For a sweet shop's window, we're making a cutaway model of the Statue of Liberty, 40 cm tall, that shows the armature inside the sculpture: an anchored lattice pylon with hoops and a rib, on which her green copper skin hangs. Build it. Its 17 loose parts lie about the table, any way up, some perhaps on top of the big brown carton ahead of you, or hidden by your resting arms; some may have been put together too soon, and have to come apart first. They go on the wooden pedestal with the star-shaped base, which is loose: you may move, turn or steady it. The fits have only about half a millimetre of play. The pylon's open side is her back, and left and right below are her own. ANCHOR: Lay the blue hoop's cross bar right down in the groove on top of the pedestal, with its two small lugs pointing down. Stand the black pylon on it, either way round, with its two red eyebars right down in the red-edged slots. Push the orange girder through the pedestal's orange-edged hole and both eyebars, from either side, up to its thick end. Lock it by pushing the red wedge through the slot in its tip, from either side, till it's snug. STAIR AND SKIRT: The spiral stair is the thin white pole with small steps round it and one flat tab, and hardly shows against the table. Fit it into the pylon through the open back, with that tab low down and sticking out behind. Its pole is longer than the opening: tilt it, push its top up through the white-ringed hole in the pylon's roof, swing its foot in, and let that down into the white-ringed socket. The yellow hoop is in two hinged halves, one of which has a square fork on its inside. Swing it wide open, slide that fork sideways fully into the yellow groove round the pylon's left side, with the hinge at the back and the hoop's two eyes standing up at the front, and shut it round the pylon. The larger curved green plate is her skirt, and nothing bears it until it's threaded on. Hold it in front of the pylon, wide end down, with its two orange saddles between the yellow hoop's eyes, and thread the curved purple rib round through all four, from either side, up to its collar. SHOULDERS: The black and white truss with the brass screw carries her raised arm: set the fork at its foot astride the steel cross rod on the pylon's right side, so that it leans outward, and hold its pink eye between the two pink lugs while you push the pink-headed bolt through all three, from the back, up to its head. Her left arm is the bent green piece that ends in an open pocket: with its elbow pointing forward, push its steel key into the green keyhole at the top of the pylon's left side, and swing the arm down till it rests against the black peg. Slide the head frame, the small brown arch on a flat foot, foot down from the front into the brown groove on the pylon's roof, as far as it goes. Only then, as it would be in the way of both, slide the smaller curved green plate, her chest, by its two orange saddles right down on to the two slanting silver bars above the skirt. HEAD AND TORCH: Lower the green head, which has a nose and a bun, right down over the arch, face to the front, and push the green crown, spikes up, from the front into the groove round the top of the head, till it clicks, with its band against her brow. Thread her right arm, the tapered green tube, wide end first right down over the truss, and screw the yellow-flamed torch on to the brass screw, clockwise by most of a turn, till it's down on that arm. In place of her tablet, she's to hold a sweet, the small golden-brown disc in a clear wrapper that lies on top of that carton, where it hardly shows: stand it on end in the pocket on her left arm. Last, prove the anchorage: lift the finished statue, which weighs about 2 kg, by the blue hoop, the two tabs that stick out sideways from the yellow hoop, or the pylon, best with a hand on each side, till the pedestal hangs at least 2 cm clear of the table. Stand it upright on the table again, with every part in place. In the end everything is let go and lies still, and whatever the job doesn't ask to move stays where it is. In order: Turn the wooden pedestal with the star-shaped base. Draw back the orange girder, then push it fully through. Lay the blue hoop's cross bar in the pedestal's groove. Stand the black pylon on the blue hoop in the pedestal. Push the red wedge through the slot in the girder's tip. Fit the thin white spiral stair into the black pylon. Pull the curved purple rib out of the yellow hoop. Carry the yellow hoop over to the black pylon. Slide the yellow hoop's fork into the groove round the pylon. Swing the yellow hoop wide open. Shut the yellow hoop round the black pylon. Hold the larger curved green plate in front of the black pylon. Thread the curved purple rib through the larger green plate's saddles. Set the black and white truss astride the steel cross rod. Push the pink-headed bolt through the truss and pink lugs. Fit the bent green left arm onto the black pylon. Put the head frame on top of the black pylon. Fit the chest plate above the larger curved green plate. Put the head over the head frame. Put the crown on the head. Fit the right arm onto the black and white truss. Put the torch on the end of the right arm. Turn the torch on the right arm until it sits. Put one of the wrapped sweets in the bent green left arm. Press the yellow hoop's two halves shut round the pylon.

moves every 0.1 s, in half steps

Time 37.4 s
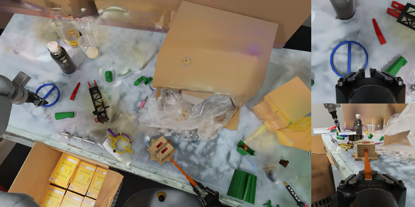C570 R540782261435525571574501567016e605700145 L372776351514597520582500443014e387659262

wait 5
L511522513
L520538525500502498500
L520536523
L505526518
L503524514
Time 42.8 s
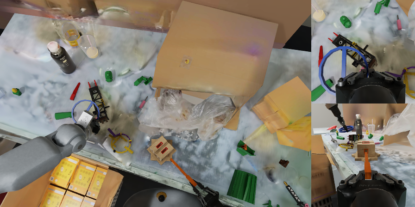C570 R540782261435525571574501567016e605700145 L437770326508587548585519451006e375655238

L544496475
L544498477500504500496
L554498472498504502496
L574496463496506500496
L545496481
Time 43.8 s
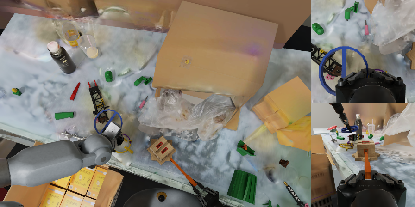C570 R540782261435525571574501567016e605700145 L462768314511590543581517445006e382652254

L552500472492506501496
L570498465492508499496e540486557
L541498483496506500496e529482538
L537498481496504500496
L550500474494504500496
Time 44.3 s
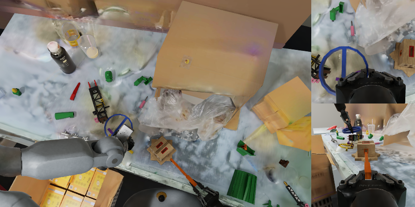C570 R540782261435525571574501567016e605700145 L475767307512592537579513440006e390649264

L570498469492508499496
L541498481496506500496
L539498483496506500496e536484533
L554500474494506500496e549484545
L566498471494508498496
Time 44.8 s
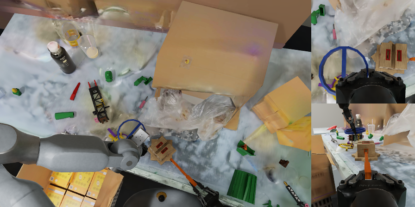C570 R540782261435525571574501567016e605700145 L489767300515594531575510435006e400647274

L539498485
L539500483496504500496
L552500474492504501496e553494538
L568496469492508499496
L539496489
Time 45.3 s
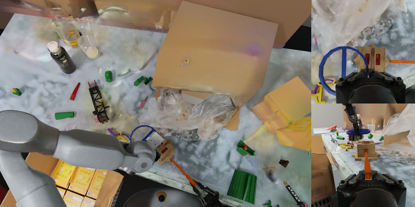C570 R540782261435525571574501567016e605700145 L502766293517596524572505430006e411647283

L539498489498504500496
L549502478494504500496
L558500476494506498496
L541502485496504500496
L531510490
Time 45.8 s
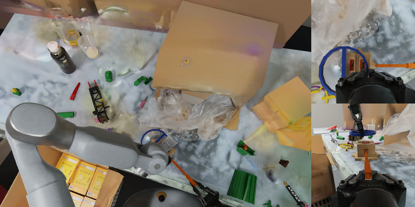C570 R540782261435525571574501567016e605700145 L512766288517596520569502427006e421648288

L526516492498502500496
L519518491
L518514495498502498496e525498510
L516512495e523494508
L508510499498500500496
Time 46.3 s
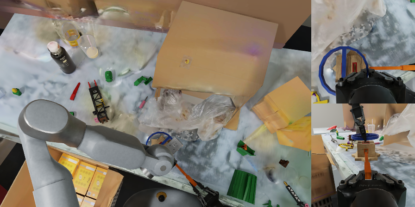C570 R540782261435525571574501567016e605700145 L517770286519597518567501426006e427649291

L508510497
L510512495
L512512495498502500496
L506508500
L502504502
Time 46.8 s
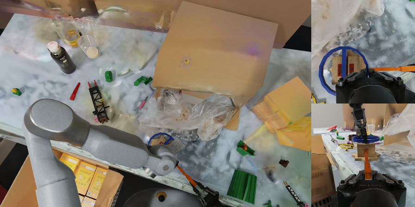C570 R540782261435525571574501567016e605700145 L519771285519597516567500426006e429650292

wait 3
L502504500
L502504498
L500506498
L500506500
L498508500
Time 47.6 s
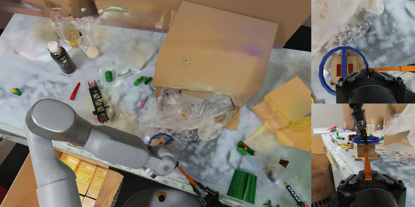C570 R540782261435525571574501567016e605700145 L519773285519597516567500425006e430651292

L500506502
L498506500
L500506500
L500508500
L500506500
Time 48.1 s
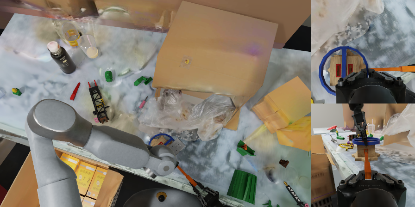C570 R540782261435525571574501567016e605700145 L519774285519597516567500425006e430652292

L498506500
L498506500
L500506500
L500506502
L500506502
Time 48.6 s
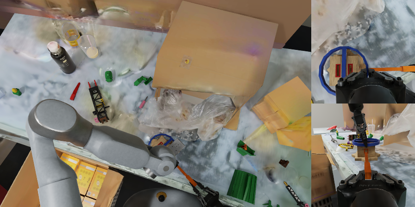C570 R540782261435525571574501567016e605700145 L519775285519597516567500425006e430653292

L500506500
L500510500
L498512500
L500510498
L500508498
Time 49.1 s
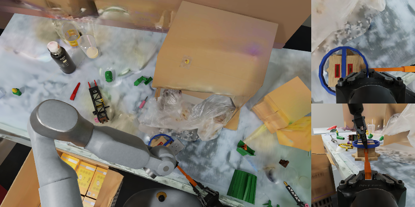C570 R540782261435525571574501567016e605700145 L519777285518597516567500425006e431654292

L500506500e496512498
L500504500e494512498
hold
L500500500
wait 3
L500500500500500500514
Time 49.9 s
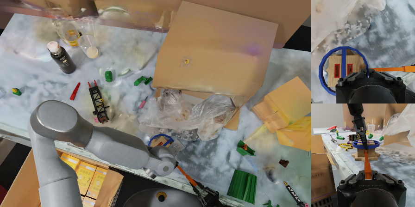C570 R540782261435525571574501567016e605700145 L519778285519597516567500425006e430655292

L500500500500500500510
L500500500500500500507
hold
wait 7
L486460499500504502500
L474422496500508502500
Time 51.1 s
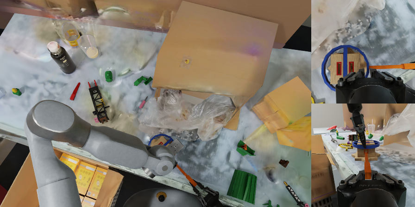C570 R540782261435525571574501567016e605700145 L517773285518597515565500424015e428653291

L463436519502518502500
L448474536502528506500
L456496533503520508500
L459498537503520508540e501444488
L451500542501528508540e501436486
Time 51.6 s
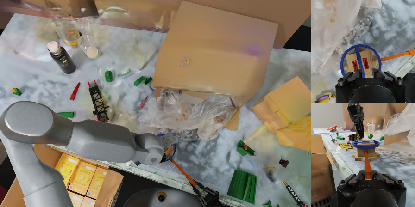C570 R540782261435525571574501567016e605700145 L507767291517598513546503411034e421640286

L455500543503518508540
L457502539502518506522
L451500542503528508511e503454486
L457500539503518508500e521444490
L459500541503520508500
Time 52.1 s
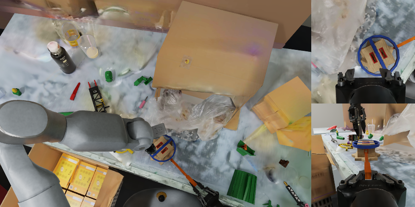C570 R540782261435525571574501567016e605700145 L497767301514598511526507404066e421629283

L449502544503528508500
L457500539502518506500e521456490
L459498537502518506500e536450493
L449498546503528508500
L457500541503518508500
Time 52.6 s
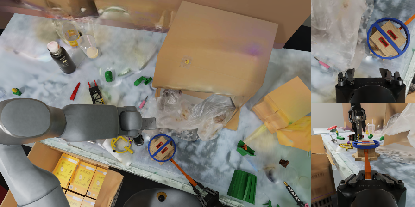C570 R540782261435525571574501567016e605700145 L486767311511599510504510401066e426621281

L459500539503520508500e532470498
L453500541503530508500e532470498
L455498541502520506500
L457498539502518506500
L451498546503528508500
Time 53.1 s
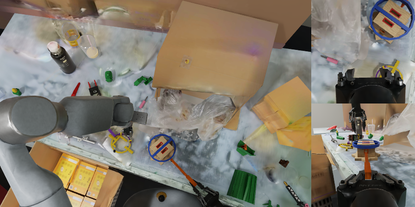C570 R540782261435525571574501567016e605700145 L476767319508599509481510402066e430617281

L459498539502520506500
L459498541502520506500e488506499
L451498544503528508500e484510501
L463500537502518506500
L462500535500518506500
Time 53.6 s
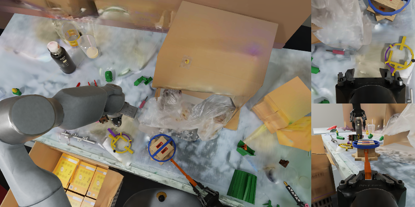C570 R540782261435525571574501567016e605700145 L466767329504599510460511409066e429618281

L451502542501528508500
L457500539502520506500e488510501
L458500535502520506500e482514501
L455502541500528506500
L462500535502520506500
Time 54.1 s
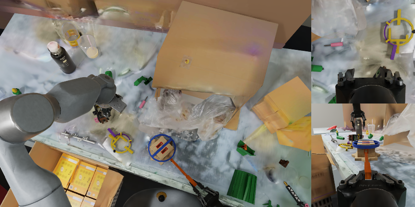C570 R540782261435525571574501567016e605700145 L455767339501599511440509421066e427620282

L457502537502518506500
L453506541500528506500
L457504539502520506500e488518505
L461504537503520508500e486518503
L455506541503528508500
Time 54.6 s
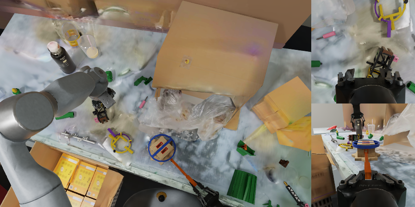C570 R540782261435525571574501567016e605700145 L444768348497599512423506436066e426624283

L462502535502520504500
L460504535502518504500
L460506535500522506500
L458506533500520506500
L478502524502512504500
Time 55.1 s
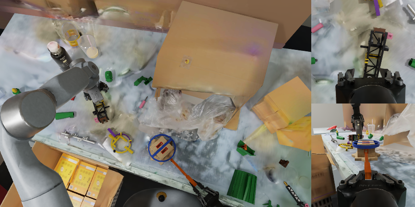C570 R540782261435525571574501567016e605700145 L435769356495599514413503451066e426628285

L481502517502508504500
L481504515500512504500e490514501
L479504516500510502500e488516501
L485502513500506500500
L487502513500508502500
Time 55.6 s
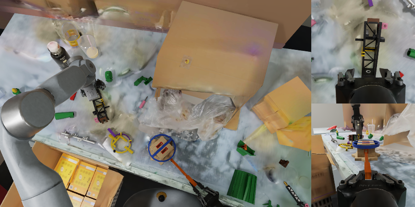C570 R540782261435525571574501567016e605700145 L431770360495599516409501459066e425630285

L487502511500508502500
L487502509500506502500
L489502509500506502500
L488504507
L494502502
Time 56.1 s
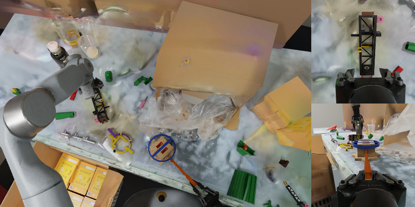C570 R540782261435525571574501567016e605700145 L428770362494599516407500463066e425632286

hold
hold
hold
L501526492
L505548486500502500500
L505550480
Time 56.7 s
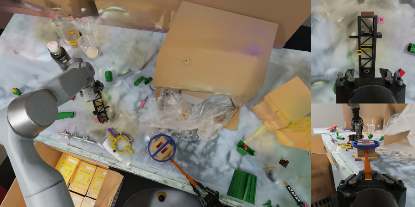C570 R540782261435525571574501567016e605700145 L429776361494598516407500464066e425635287

L503540488
L502532496
L502530498
L500520502
L500516504e492518501
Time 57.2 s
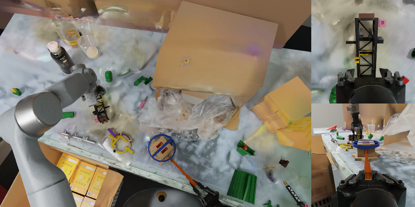C570 R540782261435525571574501567016e605700145 L429784360494599516407500464066e426639288

L502514506e492518501
L500514502
L498514502
L498514504
L500512504
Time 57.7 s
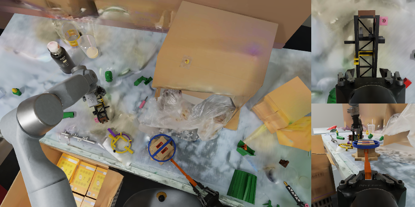C570 R540782261435525571574501567016e605700145 L428787360494599516407500464066e425643289

L502504504500502500460
L504500504500502500460
L504500502500500500460
L502500500500500500460
L502500500500500500460
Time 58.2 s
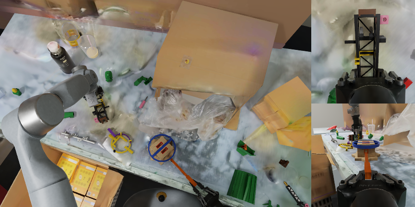C570 R540782261435525571574501567016e605700145 L428787360494599516407500465046e425643289

L502500500500500500460
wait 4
L502478500
L502458498
L511442491499494492490
L523440478497488486490
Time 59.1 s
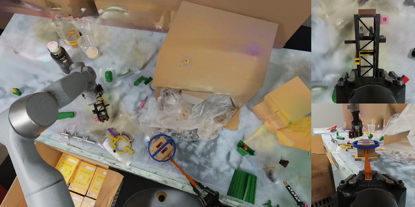C570 R540782261435525571574501567016e605700145 L430779359496599515408502462046e423637286

L536448467495482480490
L548452465494478474490e449474466
L547458461494476472490e441482462
L551458462494474472490
L553460462494476472490
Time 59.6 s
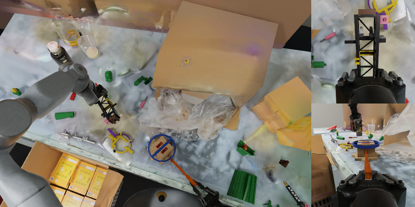C570 R540782261435525571574501567016e605700145 L442768350516598511421520442046e411631278

L551460462494476472490
L549464460494474472490
L551464462494476472490e445506456
L551468460494476472490e443512454
L553468462494476472490
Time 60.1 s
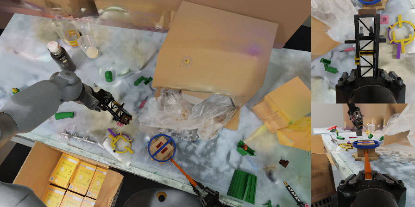C570 R540782261435525571574501567016e605700145 L455759340537592512443533424046e399630267

L555470460494476472490
L554470464494476470490
L553472460494476470490e450526451
L551472462494474472490e450530449
L555474460494476470490
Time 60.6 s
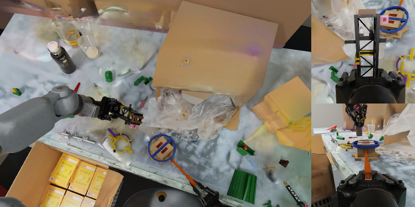C570 R540782261435525571574501567016e605700145 L467752331556581518472539412046e387635256

L555478458494476472490
L553480460494474472490
L557478458494476470490
L555480458494476470490e465544452
L553482458494476472490e467546452
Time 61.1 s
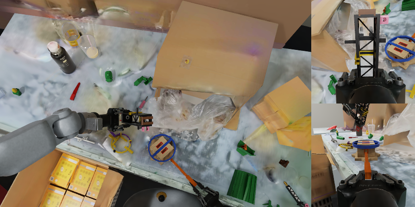C570 R540782261435525571574501567016e605700145 L480747321569567529503537407046e379642245

L553482458494476472490
L555482458494476470490
L553486456492476471490
L553486456492476472490
L553488456494476472490
